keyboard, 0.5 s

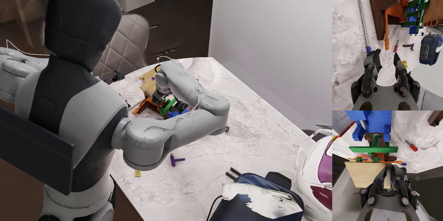R -36 1270 1277, -19 93 33, -62 15 -77, 11. L -182 1331 1304, 76 64 -14, 49 -69 -53, 33. Camera 1398, 0 72 69, 100 0 0

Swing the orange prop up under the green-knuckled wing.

R> x11 L> d11 f10 s1
